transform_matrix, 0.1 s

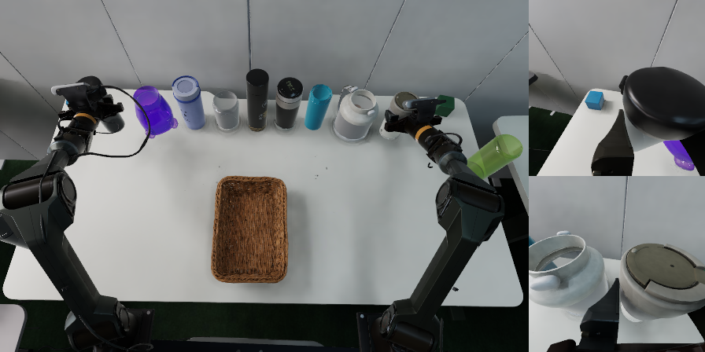R 608 -432 111, 87 15 -47, 17 -99 -1, 79. L 593 473 151, 88 16 -46, 19 -98 1, 66. Camera 5 1 923, 42 -2 -91, 1 -100 2
right matrix: 0.466 0.168 0.868 0.608 0.074 -0.986 0.151 -0.432 0.881 -0.006 -0.472 0.111; gripper: 0.079
left matrix: 0.447 0.186 0.875 0.593 0.096 -0.982 0.159 0.473 0.889 0.013 -0.457 0.151; gripper: 0.066

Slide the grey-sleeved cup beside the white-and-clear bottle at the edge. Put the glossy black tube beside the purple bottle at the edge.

right matrix: 0.401 0.229 0.887 0.631 0.097 -0.973 0.208 -0.429 0.911 0.003 -0.413 0.135; gripper: 0.038
left matrix: 0.424 0.108 0.899 0.616 0.046 -0.994 0.098 0.462 0.904 0.000 -0.427 0.155; gripper: 0.024
